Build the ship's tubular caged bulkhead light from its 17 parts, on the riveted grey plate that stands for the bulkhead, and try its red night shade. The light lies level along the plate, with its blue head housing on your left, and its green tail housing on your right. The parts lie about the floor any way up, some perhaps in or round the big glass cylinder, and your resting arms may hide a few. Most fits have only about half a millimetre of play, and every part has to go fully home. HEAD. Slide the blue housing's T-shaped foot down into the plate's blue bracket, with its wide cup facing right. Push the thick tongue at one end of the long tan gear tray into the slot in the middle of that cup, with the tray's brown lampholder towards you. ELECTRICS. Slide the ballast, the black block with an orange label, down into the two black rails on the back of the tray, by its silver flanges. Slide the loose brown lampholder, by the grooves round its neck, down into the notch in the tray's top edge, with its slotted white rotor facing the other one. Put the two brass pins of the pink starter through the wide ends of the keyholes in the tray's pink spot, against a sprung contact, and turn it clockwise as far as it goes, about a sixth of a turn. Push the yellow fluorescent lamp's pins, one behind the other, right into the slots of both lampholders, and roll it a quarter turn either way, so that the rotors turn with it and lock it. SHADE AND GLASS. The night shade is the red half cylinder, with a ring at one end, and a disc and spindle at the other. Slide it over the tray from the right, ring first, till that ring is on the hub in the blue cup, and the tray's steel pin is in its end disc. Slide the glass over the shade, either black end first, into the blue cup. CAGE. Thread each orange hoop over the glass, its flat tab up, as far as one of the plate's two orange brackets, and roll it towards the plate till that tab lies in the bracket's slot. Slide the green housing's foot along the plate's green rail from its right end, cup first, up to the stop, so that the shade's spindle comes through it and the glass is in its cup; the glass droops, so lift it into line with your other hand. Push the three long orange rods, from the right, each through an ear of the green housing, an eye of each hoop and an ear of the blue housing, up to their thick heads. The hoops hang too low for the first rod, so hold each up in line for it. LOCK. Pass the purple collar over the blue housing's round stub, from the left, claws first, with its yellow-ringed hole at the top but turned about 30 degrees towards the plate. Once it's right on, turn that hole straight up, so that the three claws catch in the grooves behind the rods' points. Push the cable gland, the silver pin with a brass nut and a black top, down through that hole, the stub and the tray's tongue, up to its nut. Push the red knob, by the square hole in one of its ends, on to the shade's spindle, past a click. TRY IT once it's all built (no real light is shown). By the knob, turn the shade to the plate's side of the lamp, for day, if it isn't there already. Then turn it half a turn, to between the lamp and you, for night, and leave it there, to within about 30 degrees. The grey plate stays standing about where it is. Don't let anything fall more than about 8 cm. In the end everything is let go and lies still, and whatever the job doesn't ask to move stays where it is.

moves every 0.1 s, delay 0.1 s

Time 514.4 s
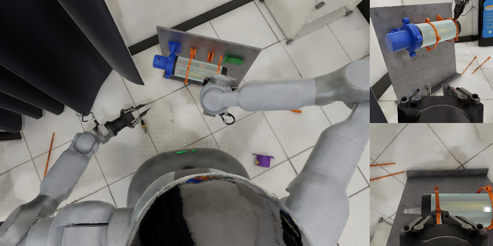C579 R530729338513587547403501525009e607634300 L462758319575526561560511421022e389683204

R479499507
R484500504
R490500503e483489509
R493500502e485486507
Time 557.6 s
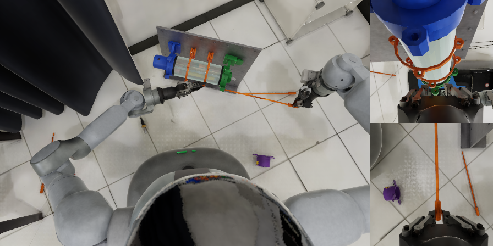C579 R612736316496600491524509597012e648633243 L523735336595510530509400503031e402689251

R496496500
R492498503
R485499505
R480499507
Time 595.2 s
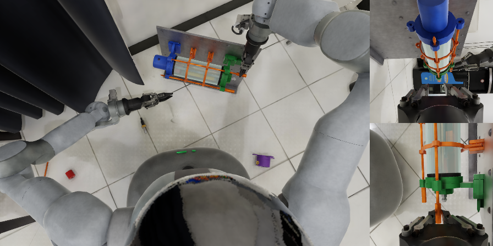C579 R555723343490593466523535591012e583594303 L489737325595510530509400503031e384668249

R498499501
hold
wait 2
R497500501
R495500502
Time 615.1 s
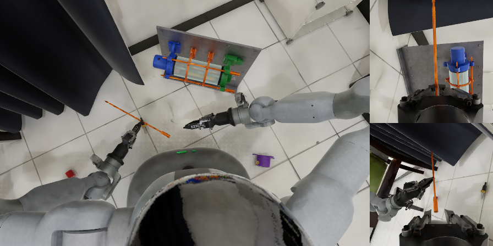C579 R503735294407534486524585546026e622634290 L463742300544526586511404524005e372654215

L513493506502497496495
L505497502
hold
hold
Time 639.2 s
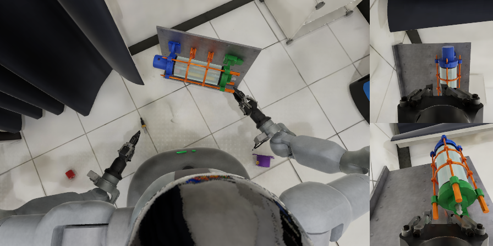C579 R557748330438514578504402521026e641660247 L458737286542523588507403523014e371649211

R532517451491492484540
R536522450488489478540
R535526449486487474529
R534525452486487473517
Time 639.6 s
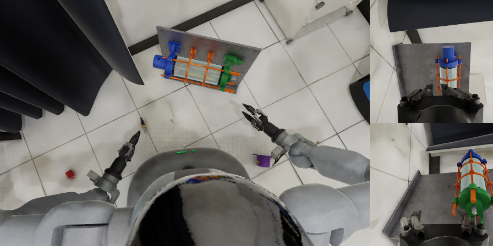C579 R567756313435540564476408532072e646648241 L458737286542523588507403523014e371649211

R532526453486487474508
R531526454487486474500
R532527455487486474500
R531528456486486474500
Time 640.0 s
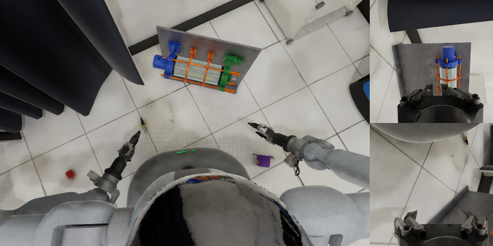C579 R580768293446574540435433537084e649634234 L458737286542523588507403523014e371649211

R531528457486486474500
R529528459487486475500
R529529459487486476500
R523527464489488479500
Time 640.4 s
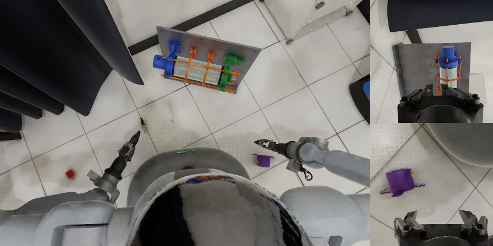C579 R595781273479597512407477527084e649634234 L458737286542523588507403523014e371649211

R520526468490490482500
R515522471491492486500
R513518477493493489500e497521502
R508511486496496494500e499513497
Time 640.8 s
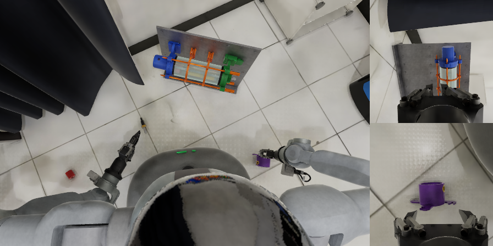C579 R602790262501600498401502515084e648641238 L458737286542523588507403523014e371649211

R503503501
R504500504
R505501499
R505501499
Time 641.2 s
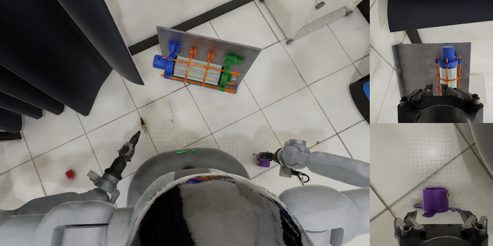C579 R602791263502600499401502515084e648643238 L458737286542523588507403523014e371649211

R505501499
R503500499
R502500499
hold
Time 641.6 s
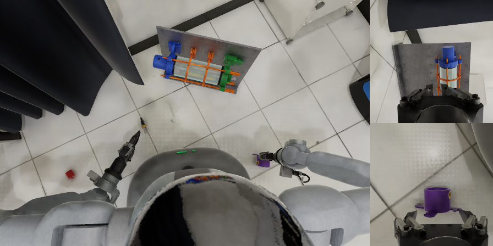C579 R602791262502600498401503515084e648645238 L458737286542523588507403523014e371649211

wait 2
R501513500500501500500
R500525499
R496533498
R496535497500501501500
R497529498
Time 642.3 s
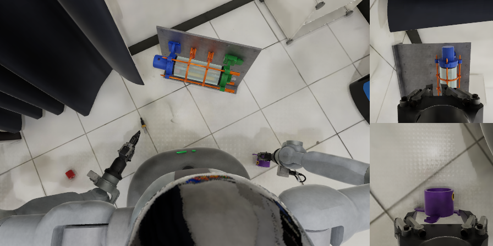C579 R603800263502600499401503517084e646650240 L458737286542523588507403523014e371649211

R498522497
R497516499
R497512498
R498507498499499500460
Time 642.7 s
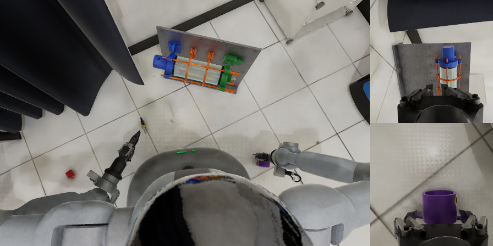C579 R603809263502600499402502517084e644657242 L458737286542523588507403523014e371649211

R498503498499499500460
R498501499500499500460
R498501499500500500460
R498501499500500501460
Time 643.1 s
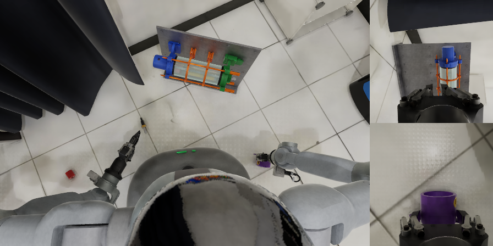C579 R603809262503600499401503517068e644658242 L458737286542523588507403523014e371649211

R498501499500500501460
R498501499
R498501499
R498501499
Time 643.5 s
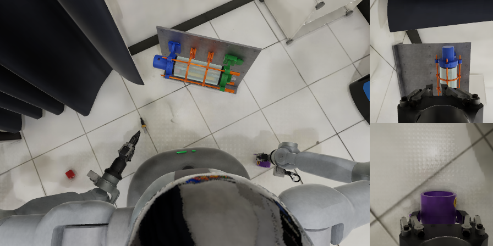C579 R603809262502600499401502517068e643658242 L458737286542523588507403523014e371649211

R498501499
R498501499
R498501499
R498501499
R498501499
R498501499
R498501499
R498501499
R498501499
R498501499
R490498503499499499490
R482496507
R473494512499498500490
R473493514
R468492517500498499490
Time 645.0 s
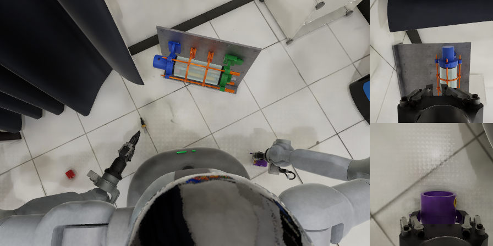C579 R597808264505600497401505515068e642661244 L458737286542523588507403523014e371649211

R466491517
R458490520499498500490
R458490521499498499490
R449489525500498499490
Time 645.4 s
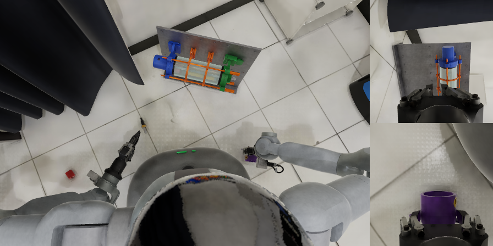C579 R585805270509599495401509513068e638667249 L458737286542523588507403523014e371649211

R446488524499498499490e477531516
R441487526499498500490e473533517
R440487527500498501490
R440487526500497501490
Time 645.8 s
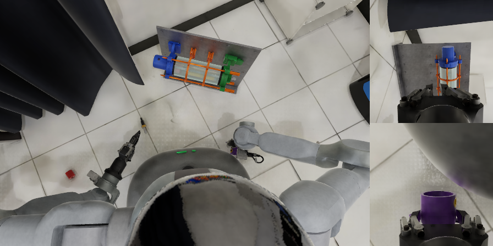C579 R565800278513599494401513510068e629678256 L458737286542523588507403523014e371649211

R443488525
R440488525500497502490
R439488526500496502490
R436488526501494503490
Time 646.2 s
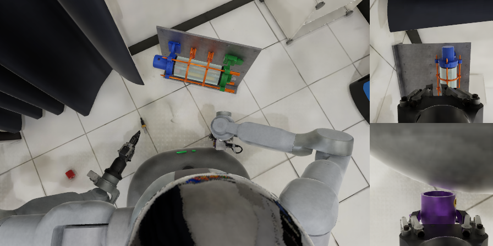C579 R543795287513599493401513506068e614687266 L458737286542523588507403523014e371649211

R434489525502493504490
R434494523502492506490
R434499522503491507490
R451516517503492505490e464505518
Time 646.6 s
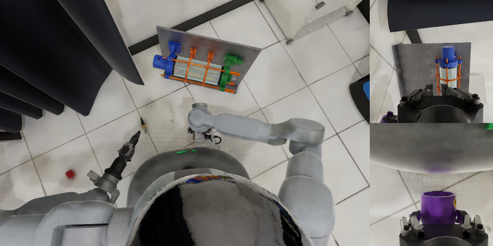C579 R515793296506600497400506495068e596693275 L458737286542523588507403523014e371649211

R466530510502494504490e470505512
R488533504501497501490
R498529500
R501520498
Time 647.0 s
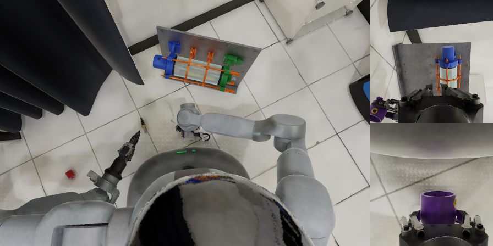C579 R506803299502600500401502490068e587695278 L458737286542523588507403523014e371649211

R501511498
R498505500
R498505499
R499504499
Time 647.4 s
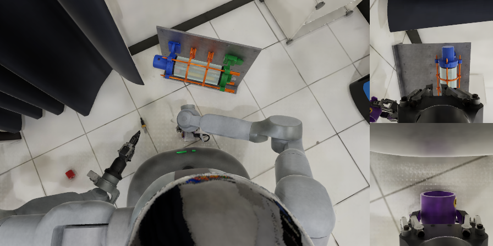C579 R506807299502600500401502490068e585696277 L458737286542523588507403523014e371649211

R500504498
R499503499
R499502498
hold
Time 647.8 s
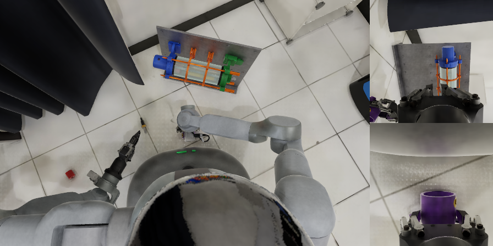C579 R506809299502600500401502490068e585697277 L458737286542523588507403523014e371649211

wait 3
R495491507500504500490
R490482514500510500490
R482482527500517501490
R478487535500521501490
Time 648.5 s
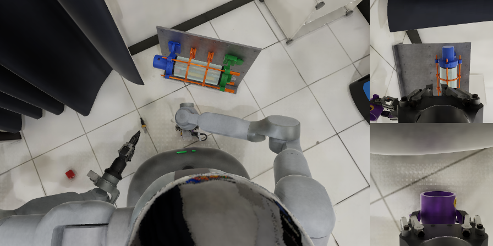C579 R504806301503600499400503500068e583697277 L458737286542523588507403523014e371649211

R480496536501522500490
R480502533501520500490
R486508522500514501490
R491511515500509501490
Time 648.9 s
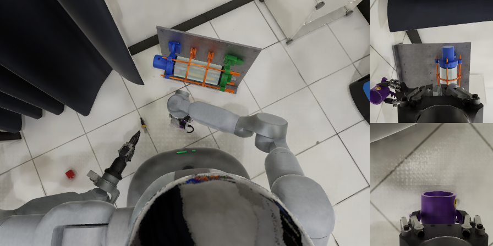C579 R496805313502600499404502527068e573698279 L458737286542523588507403523014e371649211

R498509507500505500490
R499506502e494497505
R499504500e497496506
R501503502
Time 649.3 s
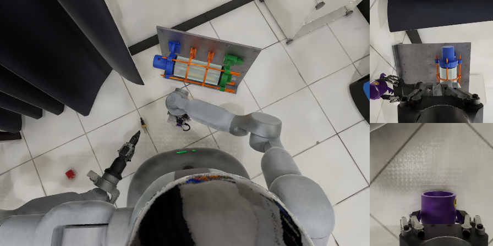C579 R494808316501600498406502533068e569698279 L458737286542523588507403523014e371649211

hold
hold
R499499502
R499499502
hold
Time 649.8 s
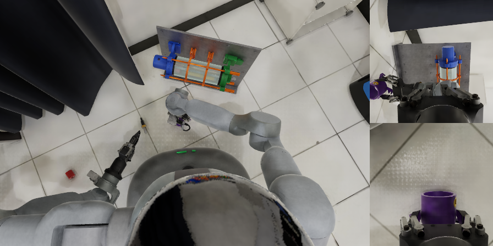C579 R494809316502600499406502533068e568698280 L458737286542523588507403523014e371649211

hold
hold
R500500500500500500516 L508508502493506502540
R500500500500500500516 L516516503487511503540
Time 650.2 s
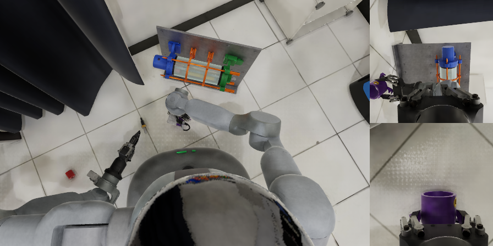C579 R494809316502600499406502533069e568698280 L459738286544526586508404525020e371648212

R500490500500500500514 L521519508483517507540
R500479500500500500505 L527526509480522511540
R501471502 L527525514484524515530
R502469502 L528526515487525517517
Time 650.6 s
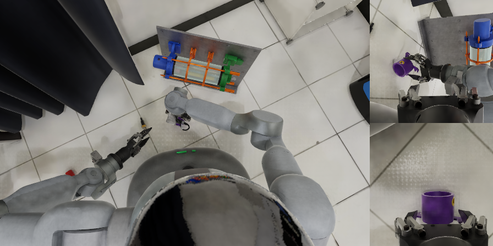C579 R494804316502600498406502533083e570697281 L468750288559554560530416546075e370644216

R507465501500503501500e523487509 L527526517490525519505
R512461499500507502500e530485508 L524527519493525522500
R532460497502517506500 L523528519496524524500
R545461492503526510500 L524527520499524524500e535562539
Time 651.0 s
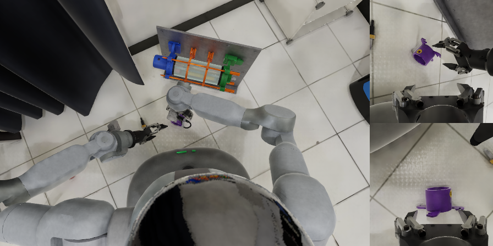C579 R497788315498600499409499542083e581692283 L479763292554580526569440540085e375660225

R558465491504530511500 L522529517502523525500e542557542
R557466492504531513500e579484451 L521528518504521526500
R558469491505531514500e574480441 L520528515505521527500
R560470494506531514500 L520529515507521527500
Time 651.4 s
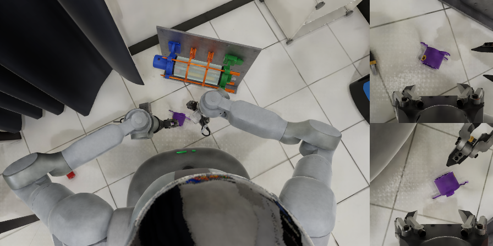C579 R516775313481598508437482576083e611688267 L487775299525596513596473511085e392682244

R557473492506528514500 L518530514509520527500
R555473497507526513500 L517530513511519527500
R553475497507524512500e538464434 L514527511512516525500e559511536
R552476498508523512500e531459439 L512525510511514523500e555505531
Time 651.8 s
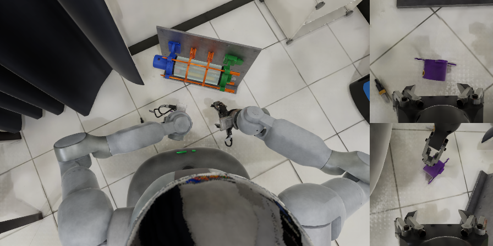C579 R536764310466590526478466591083e634676242 L495786305491597524597513482085e416694261

R552474500510523514500 L505519512510511518500
R556473501511523514500 L504516508508508514500
R556476501512521512500 L498510505504504508500e519497512
R553479502513518511500 L500505499e508491514
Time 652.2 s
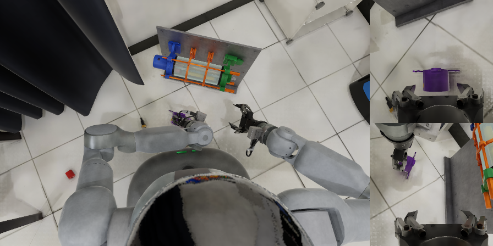C579 R558753311459573554525452584083e646654223 L499794308474589538588538471085e433696270

R540486501510513509500 L496499505
R532492501508509505500
R516496500504504503500
R506502497 Le502496506
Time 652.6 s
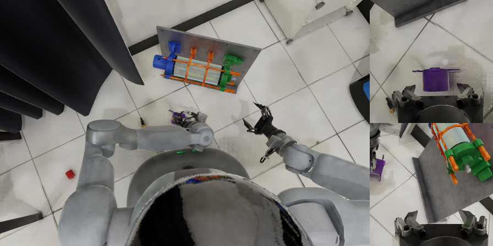C579 R570749311460561568543447573083e649639224 L498793309473588538587539471085e434694273

Le502495506
hold
hold
hold
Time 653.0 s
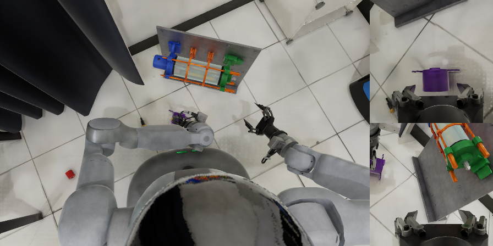C579 R570749311460562568543447573083e650638225 L498793309473588538587539471085e435693274

hold
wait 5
L497511506
L494523511
L489529514
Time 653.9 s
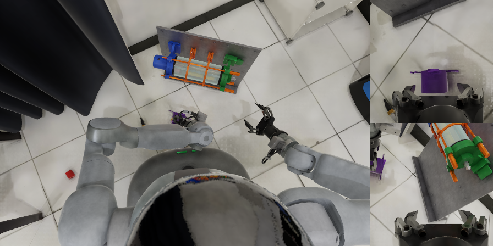C579 R570749311460562568542447573083e650638225 L498796311474589538588538471085e435693274

L489531513500501501500
L490525511
L490519508
L494513505
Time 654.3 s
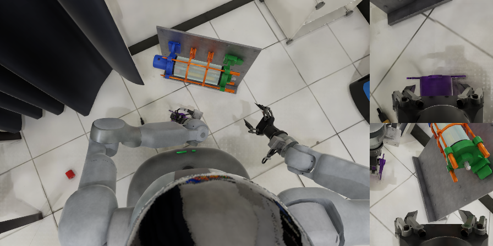C579 R570749311460562568542447573083e650638225 L494807316474588539587539470085e438694274

L496510503
L498506501500500501460
L499502499500500501460
L499501499500500500460
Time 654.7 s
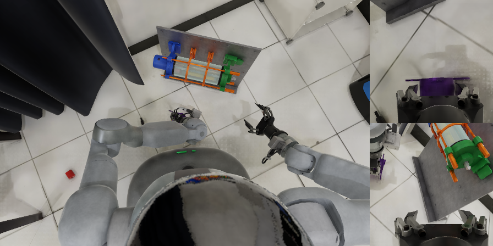C579 R570749311460562568542447573083e650638225 L493810317473588539587539471068e439694274

L499501499500500500460
L499500499500500500460
L499500499500500500460
hold
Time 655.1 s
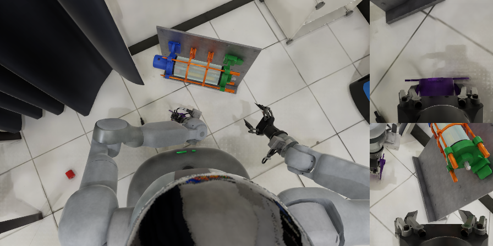C579 R570749311460562568542447573083e650638225 L493810317473588539587539471068e438694274

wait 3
L499486500
L500471500
L496452507504508501490
L491441510507516502490
L481441510510523505490
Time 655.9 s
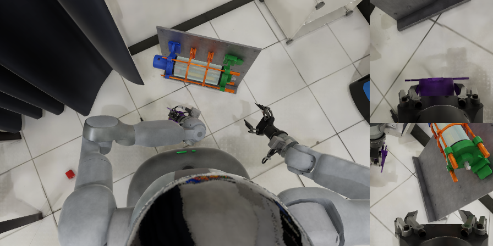C579 R570749311460562568542447573083e650638225 L490797318474586543584543466068e430689276

L480443511513529505490
L478448510513531506490
L476452510512530507490e458445512
L478454511513530507490e463440511
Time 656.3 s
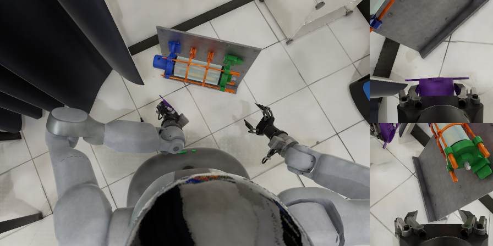C579 R570749311460562568542447573083e650638225 L479775324488574567560558446068e410672278

L475456514513530507490
L474459513512530508490
L473459516513529508490
L473460519513529507490
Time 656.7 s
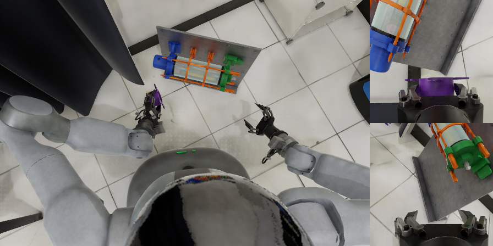C579 R570749311460562568542447573083e650638225 L469756331515559579526575439068e396647279

L471462523513528508490
L474465534512524508490
L479469543511521507490
L492480546507511504490
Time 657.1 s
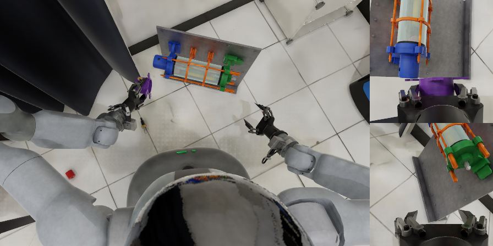C579 R570749311460562568542447573083e650638225 L460741341542548577496586449068e389626275

L501494543503502502490e504501505
L512497538e505509506
L509497537
L509497534
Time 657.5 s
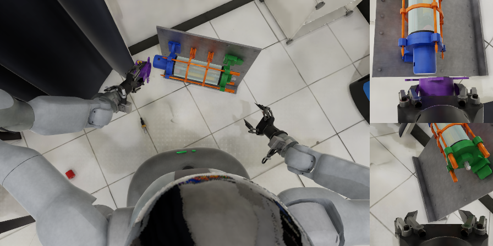C579 R570749311460562568542447573083e650638225 L460738357546546576491588453068e391623277

L508497530
L504498517
L501498507e498502498
Le496502497
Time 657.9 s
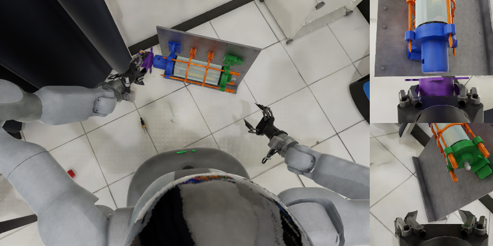C579 R570749311460562568542447573083e650638225 L463738366546546576490588453068e394624281

L499498503
L500498503
L500498503
L500498502
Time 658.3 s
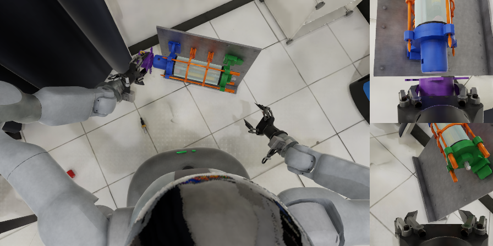C579 R570749311460562568542447573083e650638225 L462738366546546576491588453068e394625280

L501498501
hold
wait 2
L503501501
L505502502
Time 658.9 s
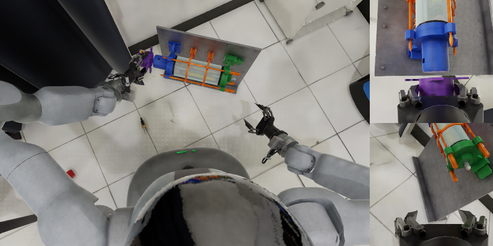C579 R570749311460562568542447573083e650638225 L462737367546546576490588453068e394625280

L505502501
L503502499
L503502498
L503502498
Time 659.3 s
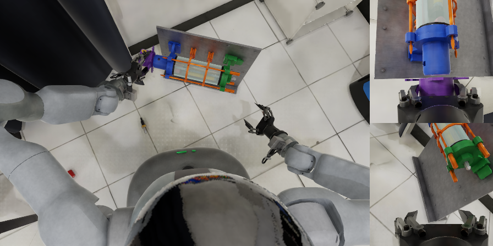C579 R570749311460562568542447573083e650638225 L464738367546545577490588454068e395625281

L502501499
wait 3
L500501498
L501501498
L501501498
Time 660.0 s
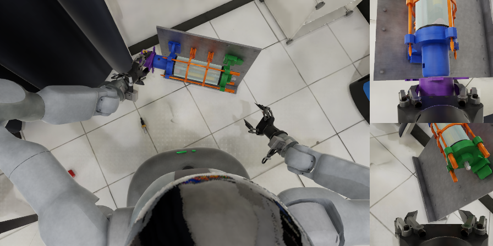C579 R570749311460562568542447573083e650638225 L465738367546546576490588453068e395625282

L502500499
L503500499
L504500499
L504500499
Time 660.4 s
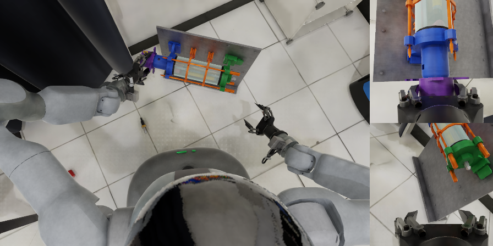C579 R570749311460562568542447573083e650638225 L466738367545546576490588453068e395626282

L504500499
L504500498
L504500498
L506500498
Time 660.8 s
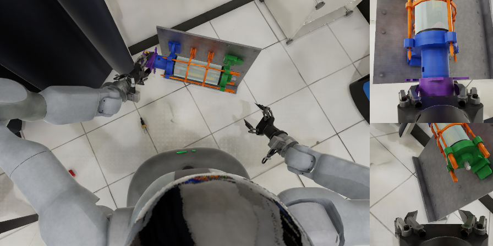C579 R570749311460562568542447573083e650638225 L467738366545546577490588453068e396626282

L507500498
L508500497
L510500497
L511500497
